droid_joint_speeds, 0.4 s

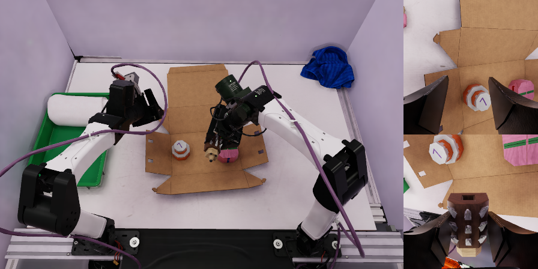R joints 39 98 90 -58 -9 54, 267 -23 170, 21 37 -90, -20 -89 -41, 46. L joints -15 82 56 -11 6 -29, 384 174 151, 76 -29 -59, 0 -90 44, 55. Camera -178 9 943, 52 1 -85, 1 -100 0

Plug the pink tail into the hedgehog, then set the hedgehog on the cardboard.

[-0.03, -0.07, -0.13, 0.19, -0.13, -0.36, 0.98, 0.11, 0.32, 0.05, 0.41, -0.21, 0.42, 0.41]
